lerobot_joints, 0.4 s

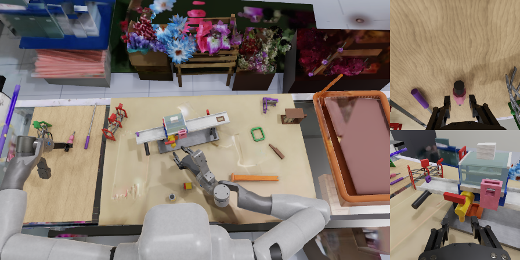R joints 43 54 -81 -133 61 4 -40, 392 20 106, 76 61 -21, 62 -79 -7, 36. L joints -120 79 130 -76 107 -56 26, 466 528 38, 37 -6 -93, 17 99 1, 31. Camera 41 -40 1125, 40 -1 -92, -3 -100 -1
{"right_j1.pos": 42.6, "right_j2.pos": 54.0, "right_j3.pos": -80.9, "right_j4.pos": -133.0, "right_j5.pos": 61.4, "right_j6.pos": 3.8, "right_j7.pos": -39.9, "right_grip.pos": 49, "left_j1.pos": -119.8, "left_j2.pos": 79.0, "left_j3.pos": 130.2, "left_j4.pos": -75.7, "left_j5.pos": 106.6, "left_j6.pos": -55.7, "left_j7.pos": 25.8, "left_grip.pos": 43}

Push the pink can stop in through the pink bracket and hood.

{"right_j1.pos": 42.6, "right_j2.pos": 54.0, "right_j3.pos": -80.9, "right_j4.pos": -133.0, "right_j5.pos": 61.4, "right_j6.pos": 3.8, "right_j7.pos": -39.9, "right_grip.pos": 50, "left_j1.pos": -117.9, "left_j2.pos": 78.4, "left_j3.pos": 129.6, "left_j4.pos": -74.9, "left_j5.pos": 105.9, "left_j6.pos": -54.7, "left_j7.pos": 25.5, "left_grip.pos": 44}
